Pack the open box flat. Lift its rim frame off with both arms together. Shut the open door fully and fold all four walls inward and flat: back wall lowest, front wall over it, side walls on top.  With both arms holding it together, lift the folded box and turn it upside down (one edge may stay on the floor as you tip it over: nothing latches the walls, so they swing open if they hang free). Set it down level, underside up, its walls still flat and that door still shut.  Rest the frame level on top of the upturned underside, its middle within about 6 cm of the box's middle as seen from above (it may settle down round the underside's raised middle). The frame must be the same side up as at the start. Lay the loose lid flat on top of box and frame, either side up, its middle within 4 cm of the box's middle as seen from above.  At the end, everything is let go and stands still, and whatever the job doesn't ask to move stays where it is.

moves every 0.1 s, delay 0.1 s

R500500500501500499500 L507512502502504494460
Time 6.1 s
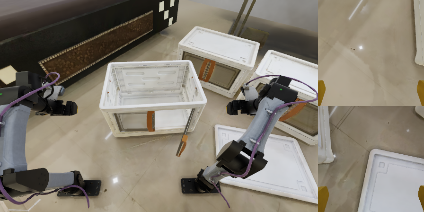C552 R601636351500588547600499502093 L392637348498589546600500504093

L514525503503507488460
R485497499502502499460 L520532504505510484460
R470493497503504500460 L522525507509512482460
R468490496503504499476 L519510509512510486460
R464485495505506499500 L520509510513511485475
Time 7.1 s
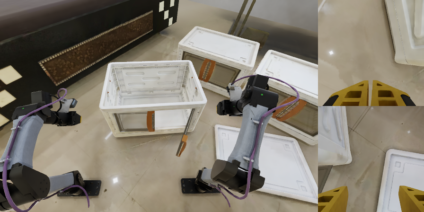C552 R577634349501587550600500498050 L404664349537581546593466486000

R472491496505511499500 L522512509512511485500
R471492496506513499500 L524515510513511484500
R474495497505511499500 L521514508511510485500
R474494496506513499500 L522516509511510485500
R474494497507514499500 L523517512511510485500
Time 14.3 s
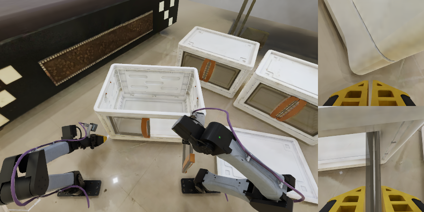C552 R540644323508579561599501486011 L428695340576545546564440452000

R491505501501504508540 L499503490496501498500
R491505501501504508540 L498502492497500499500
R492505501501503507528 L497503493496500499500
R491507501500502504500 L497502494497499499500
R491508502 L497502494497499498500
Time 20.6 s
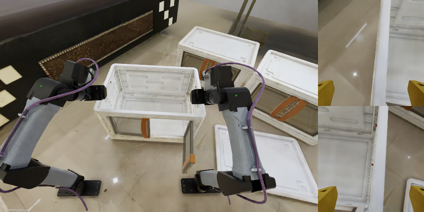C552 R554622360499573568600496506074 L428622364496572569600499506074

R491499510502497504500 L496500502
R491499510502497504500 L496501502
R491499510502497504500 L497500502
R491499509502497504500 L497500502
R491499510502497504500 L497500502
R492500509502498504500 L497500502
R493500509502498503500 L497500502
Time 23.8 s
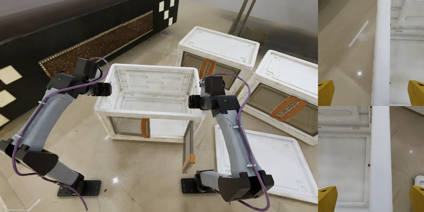C552 R555638364501575566600500499074 L430632379496575567600505501074

R505493506507503500500 L516505520504507495500
R505496506504503500500 L513508515504506495500
R505500505502502499500 L511513509503505496500
R505501504 L509518506501504497500
R505501504 L508513503502503496500
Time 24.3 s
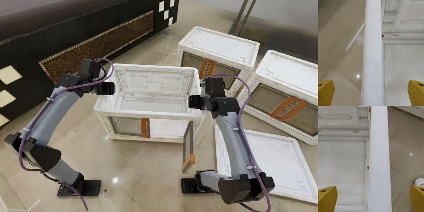C552 R555636364501573569600500498074 L432638384499574567600504497074

R505501504 L508502502504503496500
R505501505 L507494500505503495500
R505501505 L506490498506503495500
R504501504 L506490496505503495500
R503502504 L506494496503503496500
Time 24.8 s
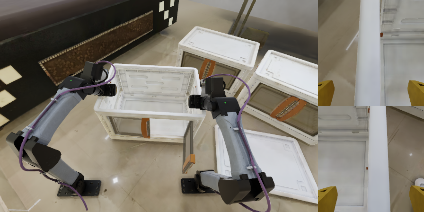C552 R555636364502572569600500498074 L432639385500573569600503497074

R503502504 L506497497501503497500
R503502504 L506498497501503497500
R503502504 L506498497501503497500
R503502504 L506498497501502496500
R503502504 L506498497501502496500
R503502504 L506498497501502496500
R503502504 L506498497501502496500
R503502503 L506498497501502496500
R502501502 L505498497501502497500
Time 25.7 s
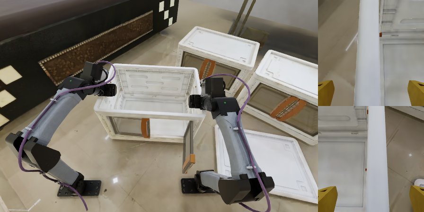C552 R556636365502572570600500497074 L433639385501573569600503496074

R502501502 L504497497501502498500
R501501501 L503498497
R501501501 L502497498
R501501501 L501497498
R501501501 L501497498
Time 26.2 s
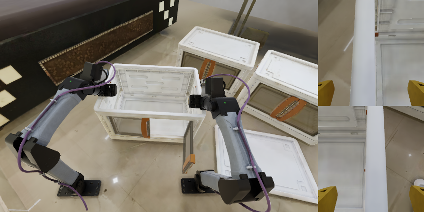C552 R556636365503572570600500497074 L433639385503573569600501495074

R501501502 L501497498
R501501501 L501497498
L501497498
L501497498
L501497498
L501498499
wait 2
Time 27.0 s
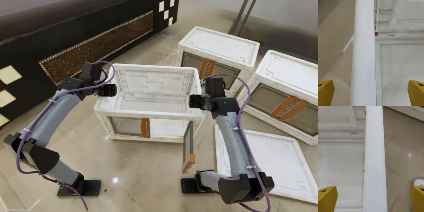C552 R556637365503572570600499496074 L433638384503572569600501495074

R500501501500501500460 L501500501500500499460
R500501501500500500460 L501499501501500499460
R500501501500500501460 L501499501501500500460
R499500500500500501465 L501499501501500500466
R499500500500500501475 L501499500500500500475
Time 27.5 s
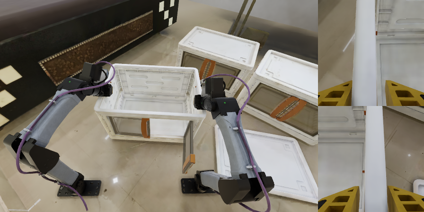C552 R557637365504571570600499495018 L433638384503572569600501495018

R497500500500499501483 L501500500500500500483
R496500500500499501483 L501500500500500500483
R496500500500499501483 L501500500500500500483
R496493500 L501493500
R497487500 L501486500
R497480500 L501479500
R498474500 L501474500
R500475498501499500490 L503476498501500500490
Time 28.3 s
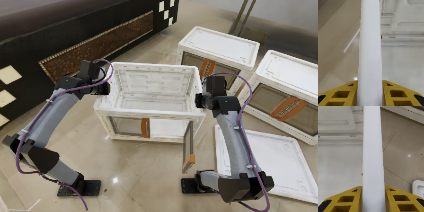C552 R557631367503569572600500496018 L432631384502570572600501496018

R502479496500498500490 L504480494500499500490
R504480495502496500490 L507479485502497500490
R508476495505495500490 L509475478505496500490
R509474496508493500490 L510471472508494500490
R507469496511492500490 L508464466511493500490
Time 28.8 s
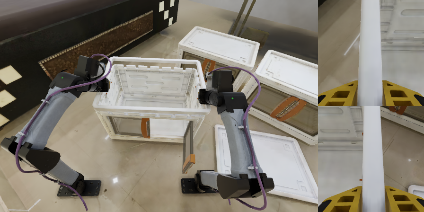C552 R560625366500567574600500499018 L435625379499567574600501500018

R505463496514491500490 L507459464514492500490
R505461497515491499490 L507459465515492499490
R502470499511493499490 L505471476511495499490
R499481501507495499490 L503482487507497500490
R497489501504497500490 L502491495504499500490
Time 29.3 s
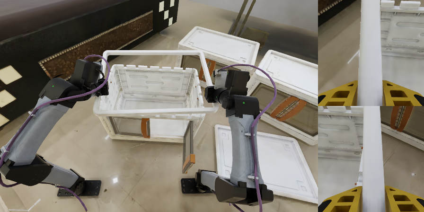C552 R563617365495557582600501506018 L437615370494558582600501507018

R498491500502498500490 L503494497
R498492500 L503494497
R498492500 L503494498
R498492500 L503494498
R498492500 L503494498
R497491500 L503494498
R497492500 L503494498
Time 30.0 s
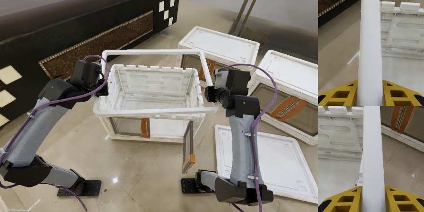C552 R563617365494557582600500506018 L437614369493557582600501507018

R498493500 L503494499
R498495500 L503496499
R497496500 L502496500
R497496500 L502497500
R497496500 L502497500
R497496500 L502496500
R497496500 L502496500
R497496500 L502497500
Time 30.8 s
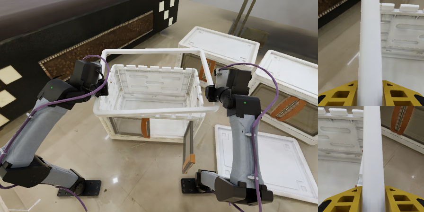C552 R563616366494556583600500507018 L437614369493556582600501508018

R498497500 L502497500
R499499499 L502498500
R499500499 L502499500
R498500499 L502499500
R498500499 L502499500
L502499500
L502499500
L502499500
L502499500
L502499500
L502499500500500501540
L502499500500500501540
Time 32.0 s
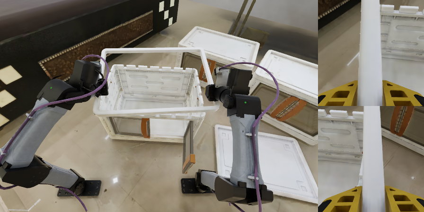C552 R563615366494556583600500507018 L438613369494556583600500507026

L501499500500500501539
L496499503500498501510
R499498500 L495499503500498501505
R499498500 L494499503
R500498500 L495499503
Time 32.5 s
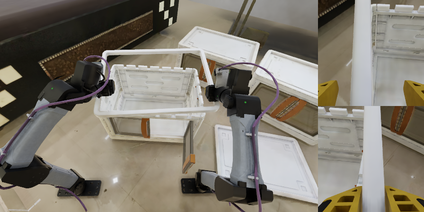C552 R563615365494557582600499507018 L439613368495556583600500506065

R500498500 L494499503
R499498500 L494487499
R499498500 L494475495
R512501493501501502490 L493467493500500503529
R525504486502502504490 L493475494498501508529
R521504486502501504490 L492498498494500511515
R518506482502499505490 L493513503493503516500
